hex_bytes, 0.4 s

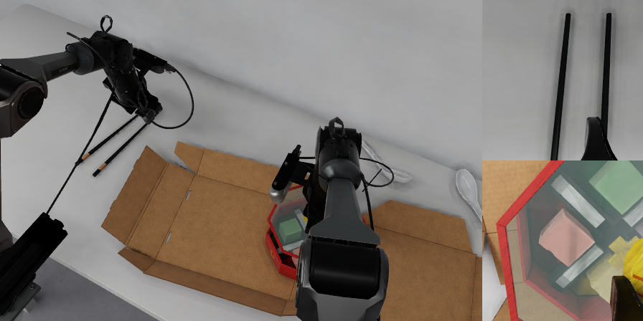R 144 874 534, 0 100 3, 42 -3 91, 24. L -222 922 837, 10 98 16, 83 1 -56, 44. Camera 984, 0 79 61, 100 0 0

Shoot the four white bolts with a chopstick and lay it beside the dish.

800800800800800800E6680A7D68108177F37E08E1
